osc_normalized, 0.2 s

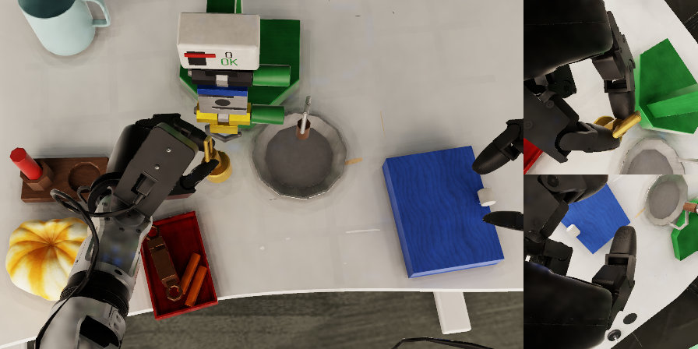R 224 -195 185, 7 71 -70, 99 -10 0, 38, tips 2 58 132, 0 107 127, -44 44 62. L 357 66 60, 4 -81 -59, -99 -9 6, 14, tips 18 -72 127, 17 -89 131, -33 -36 59. Camera 65 55 777, 34 -6 -94, -18 -98 0

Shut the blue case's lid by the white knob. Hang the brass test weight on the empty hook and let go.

[0.000, 0.000, 0.000, 0.000, 0.000, 0.000, 0.12, 0.000, 0.000, 0.000, 0.000, 0.000, 0.000, 0.000, 0.000, 0.000, -0.071, -0.152, 0.064, -0.155, 0.002, -0.158, 1.00, 0.000, 0.000, 0.000, 0.000, 0.000, 0.000, 0.000, 0.000, 0.000]
